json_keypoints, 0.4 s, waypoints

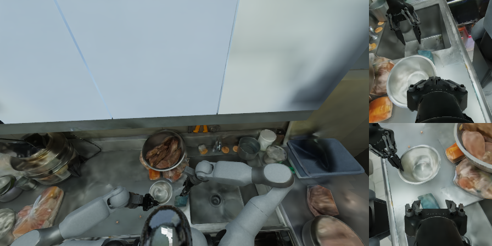R 339 -41 494, 1 43 -90, 94 -32 -14, 71. L 268 106 484, 12 -58 -80, -97 9 -21, 5. Camera -65 -51 1569, 68 -3 -73, -5 -100 -1
{"right": {"points": [337.7, -93.0, 602.2, 296.4, -26.4, 500.5, 381.8, -55.8, 487.5]}, "left": {"points": [253.7, 176.4, 580.4, 255.6, 107.3, 481.5, 279.5, 105.1, 486.6]}}

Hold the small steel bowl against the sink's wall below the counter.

{"right": {"points": [340.7, -70.3, 637.2, 313.3, 2.5, 535.1, 390.1, -45.3, 521.3]}, "left": {"points": [254.4, 177.0, 580.7, 258.4, 107.6, 482.3, 278.1, 105.8, 486.5]}}
